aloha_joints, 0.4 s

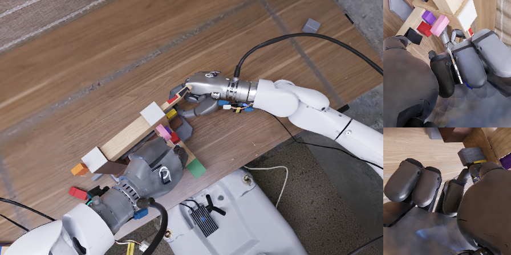R joints -39 -37 -31 -79 -7 24 14, 570 -60 111, -4 87 -48, -100 -2 4, 0, tips -18 -158 227, -13 -161 225, -4 -138 138, 19 -142 130, 32 -145 124. L joints 7 60 50 -119 51 -48 -21, 453 33 223, 40 1 -92, 24 -97 10, 42, tips -52 142 230, -49 191 231, -18 138 131, 4 142 127, 22 144 123. Camera 386 2 768, 18 -11 -98, -54 -84 0
[0.127, 1.040, 0.872, -2.084, 0.888, -0.840, -0.362, 0.45, -0.052, 0.142, 0.230, -0.049, 0.191, 0.231, -0.018, 0.138, 0.131, 0.004, 0.142, 0.127, 0.022, 0.144, 0.123, -0.673, -0.654, -0.533, -1.382, -0.125, 0.426, 0.251, 0.00, -0.018, -0.158, 0.227, -0.013, -0.161, 0.225, -0.004, -0.138, 0.138, 0.019, -0.142, 0.130, 0.032, -0.145, 0.124]

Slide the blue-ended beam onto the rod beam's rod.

[0.280, 1.317, 0.824, -2.155, 0.782, -0.798, -0.252, 0.55, -0.053, 0.139, 0.231, -0.051, 0.195, 0.231, -0.018, 0.138, 0.131, 0.004, 0.142, 0.127, 0.022, 0.145, 0.123, -0.664, -0.697, -0.507, -1.381, -0.079, 0.450, 0.285, 0.02, -0.017, -0.159, 0.227, -0.013, -0.161, 0.225, -0.004, -0.138, 0.138, 0.019, -0.142, 0.130, 0.032, -0.145, 0.124]
